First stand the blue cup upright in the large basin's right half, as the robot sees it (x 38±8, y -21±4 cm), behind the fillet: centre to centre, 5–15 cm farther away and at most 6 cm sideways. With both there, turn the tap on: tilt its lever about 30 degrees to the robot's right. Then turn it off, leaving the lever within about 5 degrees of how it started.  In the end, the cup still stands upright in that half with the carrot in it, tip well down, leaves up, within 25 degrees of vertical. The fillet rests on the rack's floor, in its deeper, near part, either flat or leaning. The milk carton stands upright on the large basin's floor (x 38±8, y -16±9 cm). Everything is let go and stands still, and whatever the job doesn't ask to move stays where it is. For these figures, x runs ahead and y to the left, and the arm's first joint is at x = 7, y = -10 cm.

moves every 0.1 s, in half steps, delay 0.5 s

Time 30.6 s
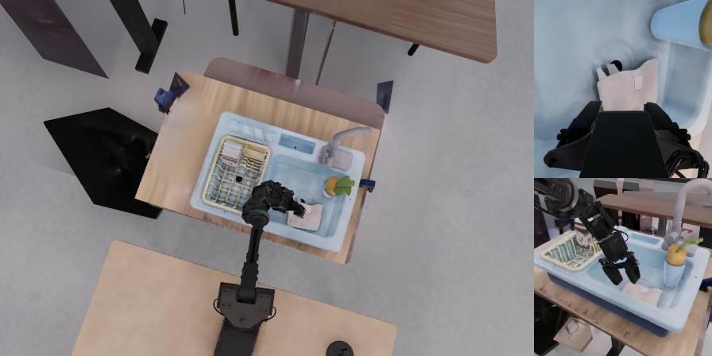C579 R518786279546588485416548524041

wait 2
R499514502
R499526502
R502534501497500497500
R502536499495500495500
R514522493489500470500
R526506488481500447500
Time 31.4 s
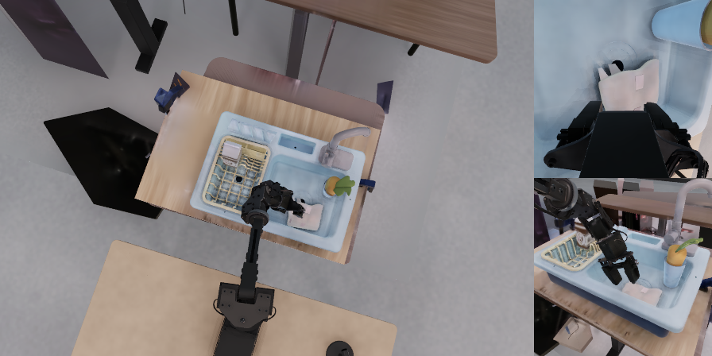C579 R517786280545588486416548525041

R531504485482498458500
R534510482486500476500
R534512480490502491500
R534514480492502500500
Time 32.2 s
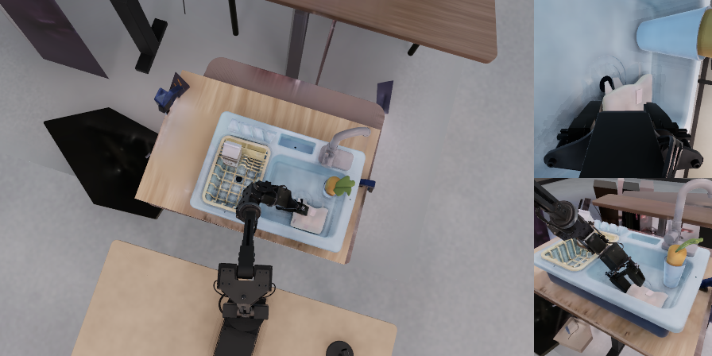C579 R523790281571568483434573520041

R526502478496506501485
R522494479495506503485
R516482486496506501491
R508472494500506500500
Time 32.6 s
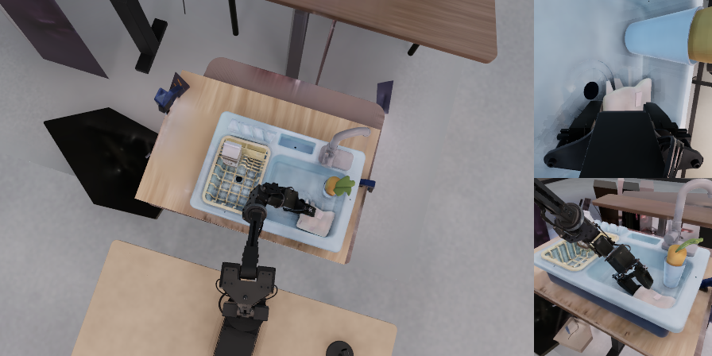C579 R528790280572568483435573519040

R505470495
R505472495
R505482495
R505490495
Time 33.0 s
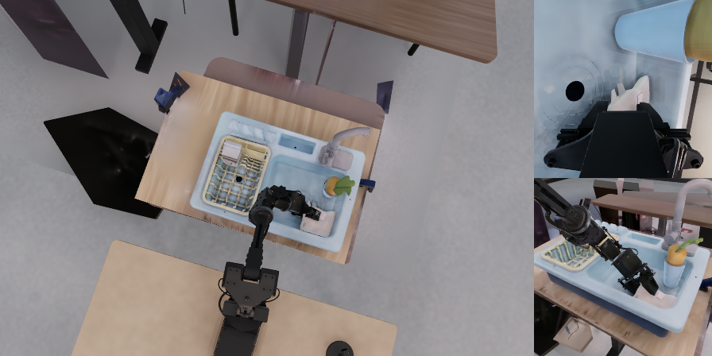C579 R531791277571568481435574517026

R503496495498504501475
R503498495498502501475
R503498495499502502488
R501498496499502502492
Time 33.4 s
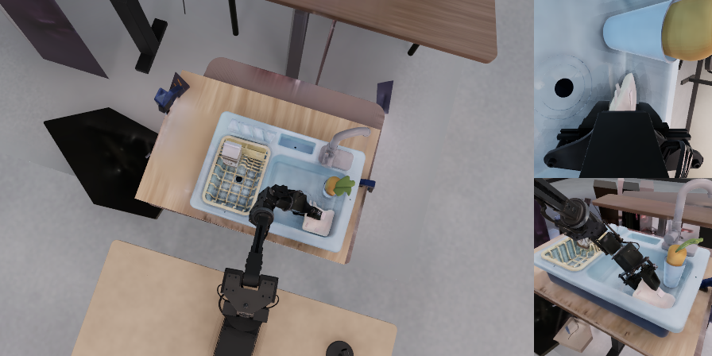C579 R531787277571568482435574518026

R503498497500502500492
R501500498500500500492
hold
hold
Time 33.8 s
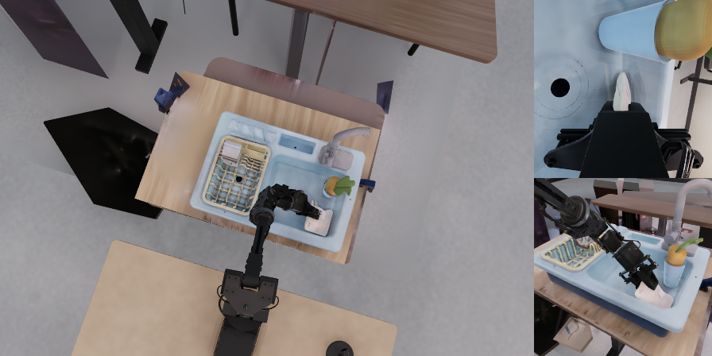C579 R532786277571568481435574518009

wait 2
R491484504
R480468507
R459442516501498504493
R440424524504496509493
R419422535510496519493
R406430544514496526493
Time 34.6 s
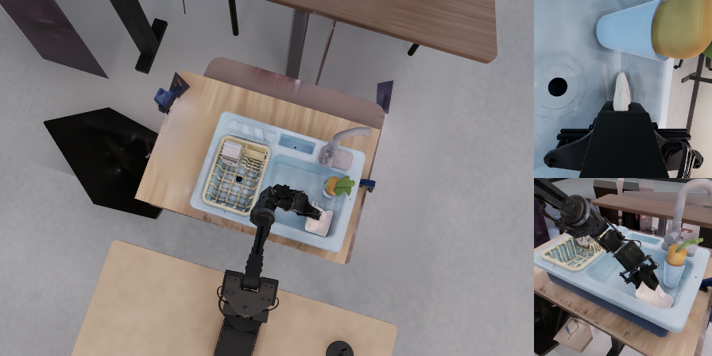C579 R532785277571568480435573519009

R399446548512496526493
R395458547508496525493
R388474543504494516493
R382488540500494506493
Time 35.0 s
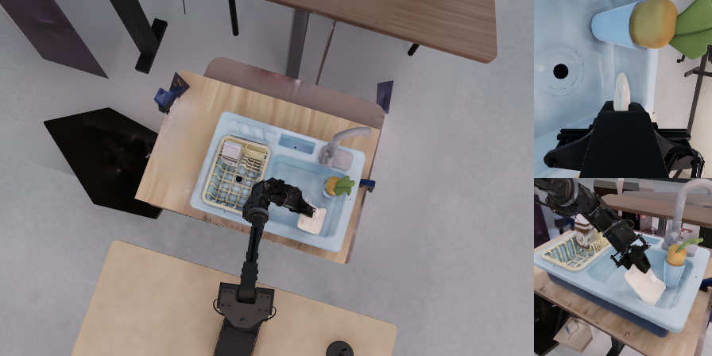C579 R525774278566572478431570521009

R376500538
R376504538
R409534526
R441564514
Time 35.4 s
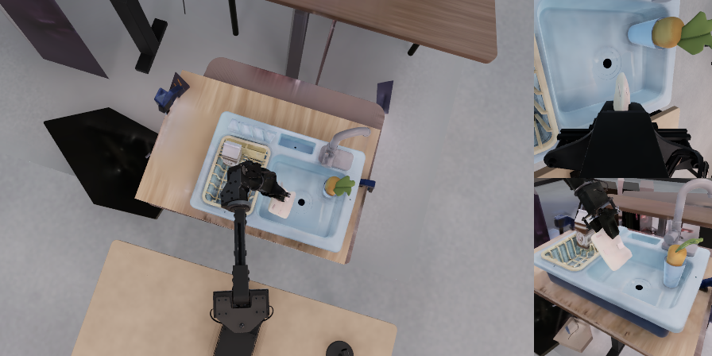C579 R504762288552584485420554527009

R481578503
R505582497
R506564493
R503544495
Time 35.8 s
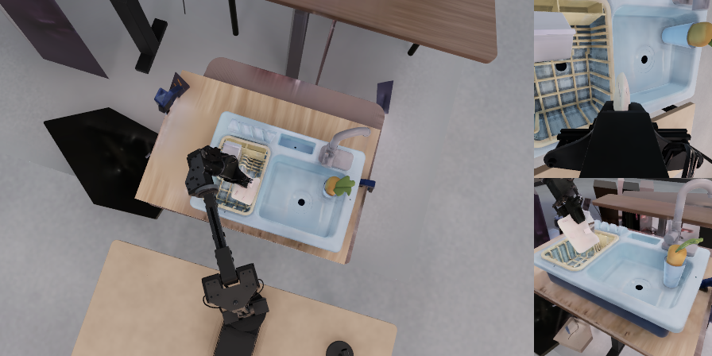C579 R485762294551585486419552526009

R499532498
R499530498
R499520498
R499510498
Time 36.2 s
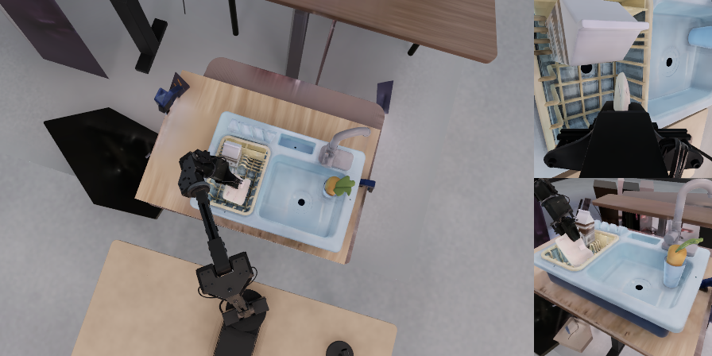C579 R481776294551585486419553523009

R498506499
R498506499
R498506499
hold
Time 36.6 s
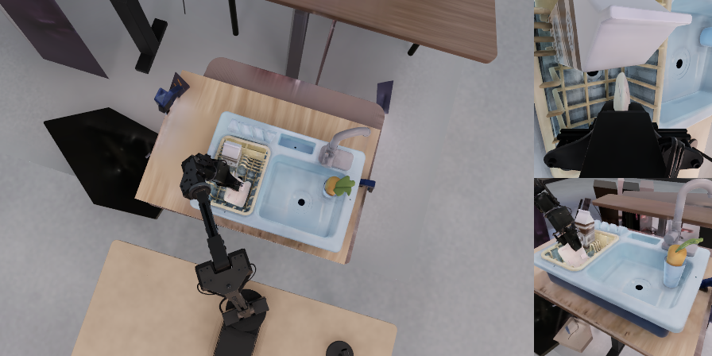C579 R481780294551585486418553523009

hold
hold
hold
hold
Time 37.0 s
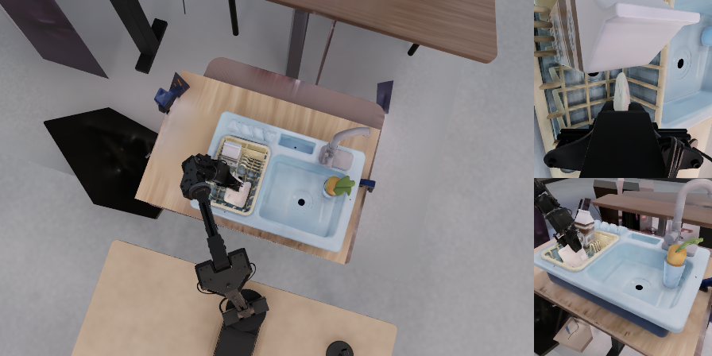C579 R481781294551585485419553523009

R500498500498502499540
R500498500500502500540
R500500500500500500533
R500498500500500500514
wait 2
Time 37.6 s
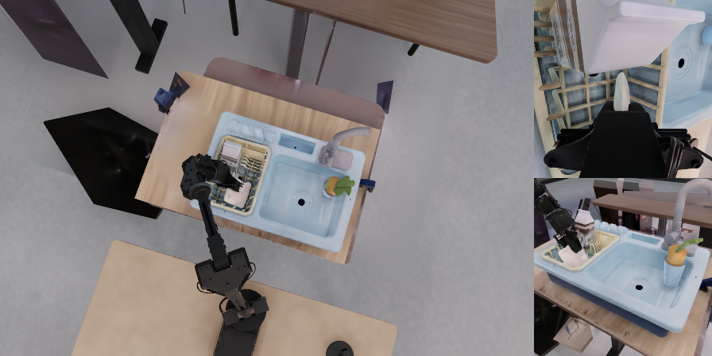C579 R481781294551584485419554523018

hold
hold
R491484504
R480468507501496502500
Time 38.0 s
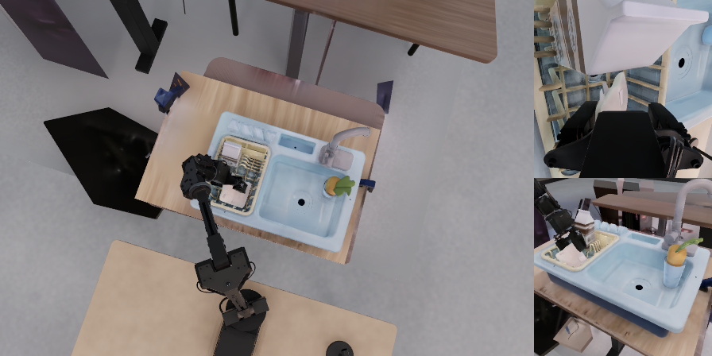C579 R481781294551584485419554523050

R475460510
R473460508
R473460508499498504500
R475460510500498508500
R487446519504500526500
R497430526507500543500
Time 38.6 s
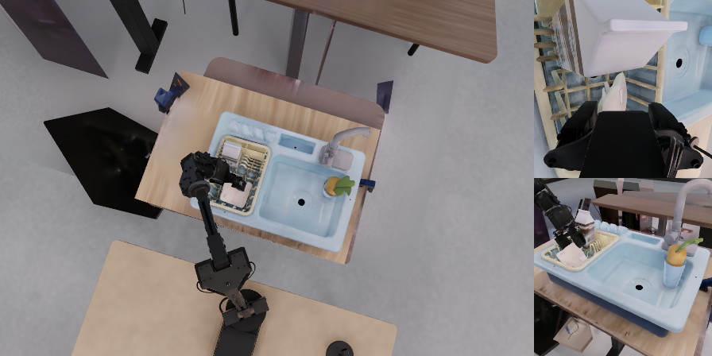C579 R480779295551585485419553525050

R511428544511504554500
R524434558509506560500
R532468568506506549500
R534502575503506536500
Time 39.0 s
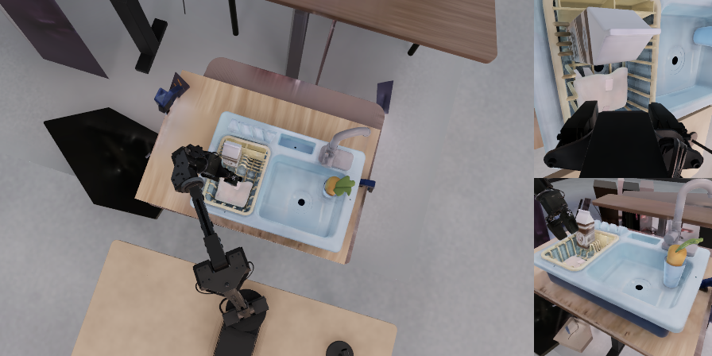C579 R475770297546588486416548525050

R526518558498504522500
R521518540499502512500
R512508518498500506500
R505504505
